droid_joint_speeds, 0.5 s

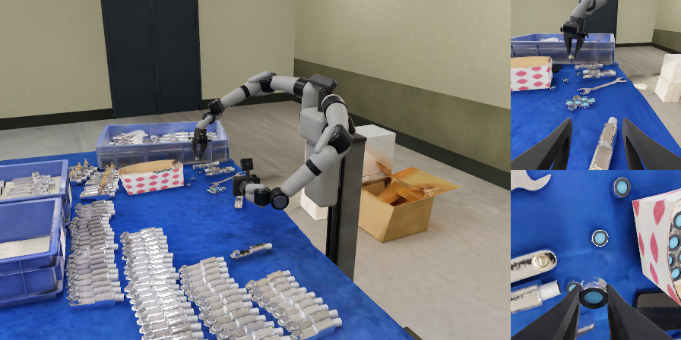R joints -85 65 -87 -85 22 8 -55, 469 -319 104, 21 18 -96, 98 -11 19, 23. L joints -65 59 -91 -81 86 -44 -79, 401 127 149, -6 -100 0, -100 6 -1, 44. Camera 908 1703 787, -32 -88 -34, -94 34 0

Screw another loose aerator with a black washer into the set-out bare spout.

[0.08, 0.25, -0.10, -0.46, -0.21, -0.88, 0.83, 0.87, 0.00, 0.00, 0.00, 0.00, 0.00, 0.00, 0.00, 0.50]
